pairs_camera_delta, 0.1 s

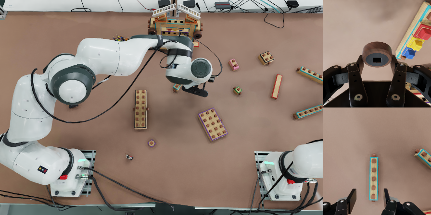R 891 -252 966, 14 40 90, -52 81 -28, 51. L 202 -158 1024, 18 -6 98, -94 -29 16, 51. Camera 1044, -1 -33 -95

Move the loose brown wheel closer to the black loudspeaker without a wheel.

R: grip=-1 | L: position x=+76 y=-34 z=+49 rotation rx=+5.3 ry=+3.0 rz=+9.1 grip=-40
